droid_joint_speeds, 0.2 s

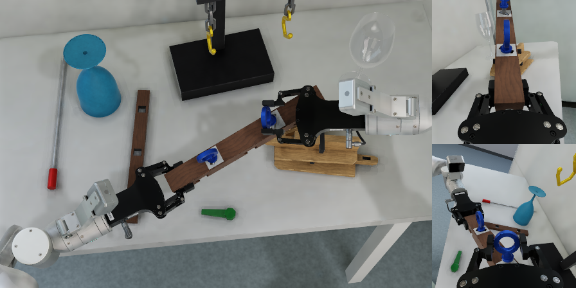R joints 80 43 -89 -67 61 -18 53, 541 -58 233, 17 96 -24, 94 -8 34, 35. L joints -29 41 46 -71 -48 -27 -48, 501 91 111, 39 -92 9, -90 -40 -15, 34. Camera 93 53 1040, 45 -2 -89, -5 -100 0

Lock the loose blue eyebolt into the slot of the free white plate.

[-0.06, -0.02, 0.04, 0.07, 0.16, -0.05, 0.07, 1.00, 0.00, 0.00, 0.00, 0.00, 0.00, 0.00, -0.01, 1.00]
